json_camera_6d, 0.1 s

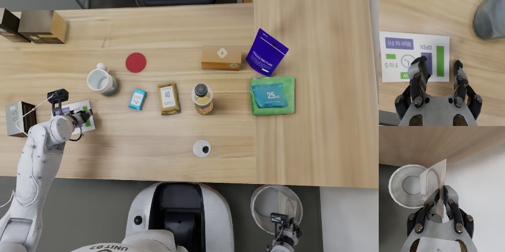R 474 430 1061, 54 -48 69, 75 -8 -65, 8. L -443 -48 972, -2 -30 95, 96 -27 -7, 60. Camera 936, -10 -15 -98
{"right": {"position": [0.474, 0.430, 1.061], "rotation": [-0.367, -0.873, -0.321, 0.755, -0.078, -0.651], "gripper": 0.008}, "left": {"position": [-0.443, -0.048, 0.972], "rotation": [-0.276, -0.916, -0.290, 0.961, -0.268, -0.067], "gripper": 0.060}}

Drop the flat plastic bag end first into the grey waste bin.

{"right": {"position": [0.464, 0.431, 1.066], "rotation": [-0.366, -0.873, -0.322, 0.759, -0.080, -0.646], "gripper": 0.000}, "left": {"position": [-0.443, -0.048, 0.972], "rotation": [-0.275, -0.917, -0.289, 0.961, -0.267, -0.067], "gripper": 0.060}}
